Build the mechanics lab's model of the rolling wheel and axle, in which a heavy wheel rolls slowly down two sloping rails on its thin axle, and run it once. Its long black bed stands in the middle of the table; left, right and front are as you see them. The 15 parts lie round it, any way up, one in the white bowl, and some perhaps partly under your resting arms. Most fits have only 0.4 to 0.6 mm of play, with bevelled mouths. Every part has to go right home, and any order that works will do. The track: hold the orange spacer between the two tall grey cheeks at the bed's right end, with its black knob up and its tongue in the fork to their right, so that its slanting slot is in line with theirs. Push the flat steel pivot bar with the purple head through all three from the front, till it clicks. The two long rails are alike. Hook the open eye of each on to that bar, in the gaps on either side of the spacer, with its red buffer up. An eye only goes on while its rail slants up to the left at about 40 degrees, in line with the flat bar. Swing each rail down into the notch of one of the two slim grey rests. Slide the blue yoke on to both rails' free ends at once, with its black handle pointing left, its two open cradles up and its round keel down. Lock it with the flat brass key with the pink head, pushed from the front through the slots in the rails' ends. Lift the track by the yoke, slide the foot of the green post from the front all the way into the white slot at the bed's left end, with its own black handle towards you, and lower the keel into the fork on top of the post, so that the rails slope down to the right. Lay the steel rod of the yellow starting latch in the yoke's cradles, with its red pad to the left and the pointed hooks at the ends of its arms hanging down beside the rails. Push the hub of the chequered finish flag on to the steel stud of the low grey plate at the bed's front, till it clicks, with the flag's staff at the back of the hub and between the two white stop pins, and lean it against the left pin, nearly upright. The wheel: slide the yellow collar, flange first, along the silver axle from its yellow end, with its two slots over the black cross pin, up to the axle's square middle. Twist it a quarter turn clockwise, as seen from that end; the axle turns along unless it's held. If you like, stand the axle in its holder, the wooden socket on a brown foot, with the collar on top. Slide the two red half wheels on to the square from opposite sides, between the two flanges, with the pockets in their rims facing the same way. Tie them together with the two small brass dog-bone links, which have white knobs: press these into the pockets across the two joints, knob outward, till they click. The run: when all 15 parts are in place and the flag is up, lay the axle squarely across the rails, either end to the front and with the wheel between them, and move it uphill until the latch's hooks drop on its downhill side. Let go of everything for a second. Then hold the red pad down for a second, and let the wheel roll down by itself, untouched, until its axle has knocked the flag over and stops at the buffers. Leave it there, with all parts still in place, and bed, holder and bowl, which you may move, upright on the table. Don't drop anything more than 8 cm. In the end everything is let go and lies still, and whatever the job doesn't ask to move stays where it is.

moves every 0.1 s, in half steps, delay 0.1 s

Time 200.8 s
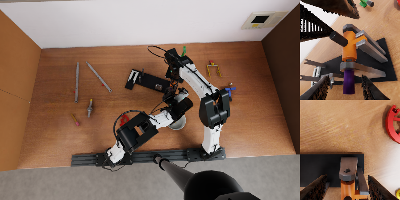C572 R538712354508596526593502463050 L530715335491543590570567475039

R500518500496494496500 L506502494
R500518500496494496500 L506502494
R500518500497494497500 L506502494
R500516500 L504502496
R501516499
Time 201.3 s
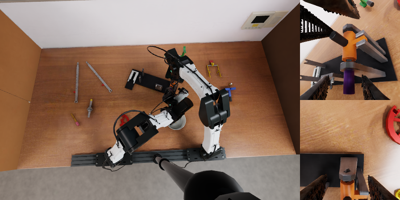C572 R538713354509596525594501465050 L530715335491543590570567475039

R500512500
R499508501
R500502503
hold
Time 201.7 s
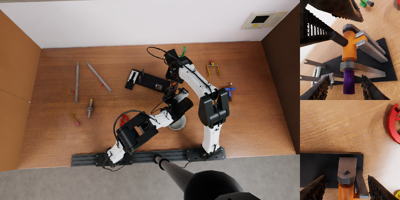C572 R538715354509597524594500465050 L530715335491543590570567475039

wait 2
R500492503 L501500493
R502486507 L502498486
R508462518 L503488467
R511438529 L503478453
R539416526505490510500 L482452450500496494500
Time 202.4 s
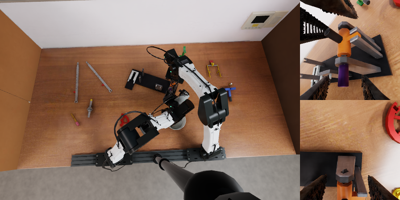C572 R539712354510597521594497466050 L531716331491545589567569472039

R565406512509482517500 L456424453500492489500
R597400476513466524500 L420404465497484483500
R610382445519452529500 L397404474495478482500
R605380418530440529500 L388430499490472479500
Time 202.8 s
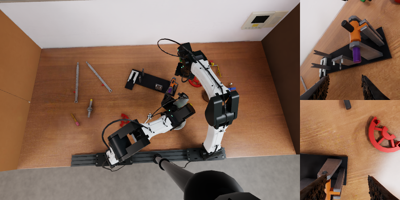C572 R556702352501597524596506473050 L524704323488548587568567472039

R592392403538430527500 L383458527485466478500
R573414379547422517500 L398490547481468476500
R559428371558416511500 L424500554482472475500
R536446366571416498500 L446494557485476472500
